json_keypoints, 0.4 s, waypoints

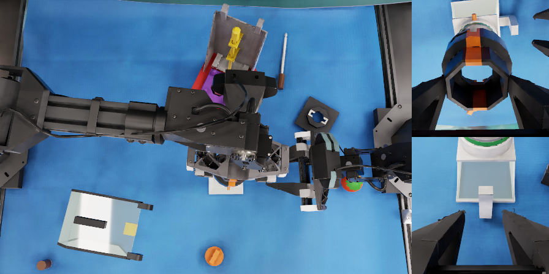R -62 -137 60, -2 86 -51, 100 2 0, 33. L -63 -50 174, 0 1 -100, -7 -100 -1, 52. Camera -153 3 790, 22 -1 -97, 1 -100 1
{"right": {"points": [-59.5, -240.9, 120.2, -88.2, -138.0, 59.5, -35.6, -136.7, 59.7]}, "left": {"points": [-62.3, -50.7, 294.4, -65.0, -85.5, 174.1, -60.4, -14.1, 174.7]}}

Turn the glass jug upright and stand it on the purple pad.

{"right": {"points": [-60.2, -211.9, 106.3, -88.0, -108.1, 46.8, -35.1, -107.4, 46.7]}, "left": {"points": [-62.3, -50.5, 294.4, -63.7, -65.4, 174.3, -61.7, -34.2, 174.5]}}
